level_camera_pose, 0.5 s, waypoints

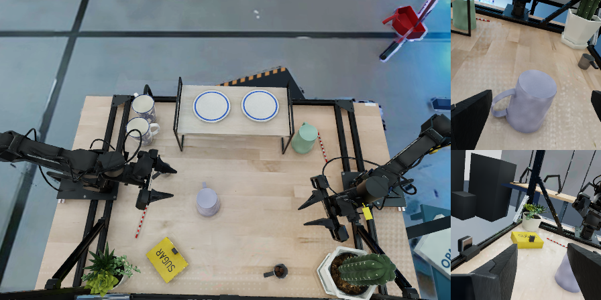R 224 802 150, -95 4 -32, -32 -24 92, 40. L -165 848 258, 93 35 -11, -2 -24 -97, 80. Camera 1026, 0 92 40, 100 0 0
R556700288405504468468476592040 L459712315593535489498476403080

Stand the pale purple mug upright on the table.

R525683291402504517515460590036 L476720310545589494487500401080
